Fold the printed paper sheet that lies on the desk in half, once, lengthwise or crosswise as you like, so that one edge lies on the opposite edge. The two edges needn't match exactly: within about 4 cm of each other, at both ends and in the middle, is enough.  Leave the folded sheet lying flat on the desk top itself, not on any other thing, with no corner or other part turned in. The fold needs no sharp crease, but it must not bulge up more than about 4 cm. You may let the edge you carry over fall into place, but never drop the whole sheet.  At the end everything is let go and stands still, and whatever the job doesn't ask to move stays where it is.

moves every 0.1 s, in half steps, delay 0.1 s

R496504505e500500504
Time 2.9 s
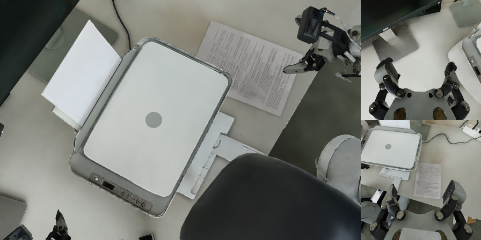C574 R559740363420557520527503596121e636741288 L417766259445558560573499569120e486751154

R488512518495500503500e498500516
R474526533491500504500e498498534
R462544548486500504500e496496550
R450564556485500503500e494492561
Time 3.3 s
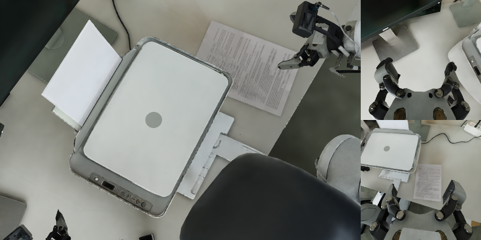C574 R555743368419556518527508596121e636740292 L417766259445558560573499569120e486751154

R446584564483502499500e491488570
R447604565483502492500e488484577
R457620566485502484500e485478581
R471632562490504478500e483474577
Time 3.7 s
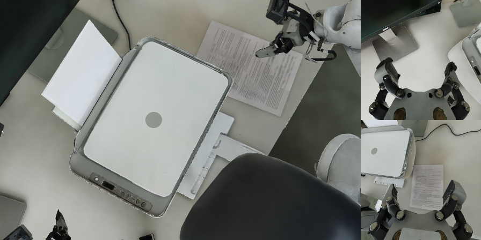C574 R545761381421560514529517594121e634738306 L417766259445558560573499569120e486751154

R491638560494504473500e483468573
R512636556498502468500e482466569
R532622558503502465500e482464561
R546602553507502467500e486466552
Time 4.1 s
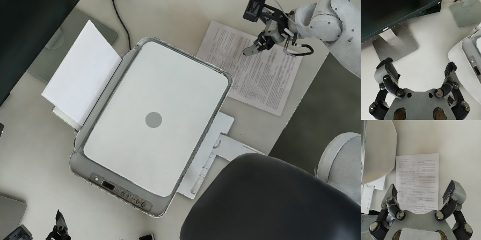C574 R545788393434574514535514593121e631732319 L417766259445558560573499569120e486751154

R552580547508502471500e488468541
R548558538506502477500e491476530
R532532524506500487500e495484518
R513510513503500493500e498492508
